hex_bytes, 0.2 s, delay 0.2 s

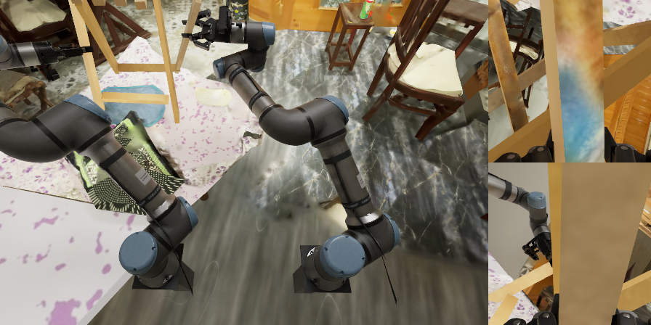R -221 523 895, -100 -5 4, 6 -54 84, 43. L -614 600 903, 80 25 55, -61 32 73, 45. Camera 1008, -1 85 53, 100 1 0

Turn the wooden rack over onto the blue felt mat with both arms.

7CD7E182880E7F47EDF8D83B8307F18037EF808F30
